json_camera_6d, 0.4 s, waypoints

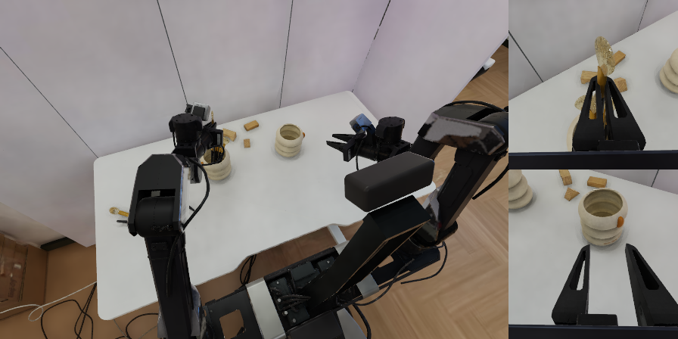R 255 -96 802, -68 -31 66, 68 -61 41, 35. L -128 -139 774, 21 -58 79, 97 20 -11, 7. Camera 802, 0 -55 -83
{"right": {"position": [0.255, -0.096, 0.802], "rotation": [-0.277, -0.731, -0.624, 0.679, -0.609, 0.411], "gripper": 0.035}, "left": {"position": [-0.128, -0.139, 0.774], "rotation": [0.092, -0.793, -0.602, 0.974, 0.197, -0.110], "gripper": 0.007}}

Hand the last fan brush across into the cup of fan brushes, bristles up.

{"right": {"position": [0.255, -0.096, 0.802], "rotation": [-0.277, -0.731, -0.624, 0.679, -0.609, 0.411], "gripper": 0.036}, "left": {"position": [-0.128, -0.102, 0.818], "rotation": [0.105, -0.826, -0.553, 0.974, 0.196, -0.109], "gripper": 0.000}}
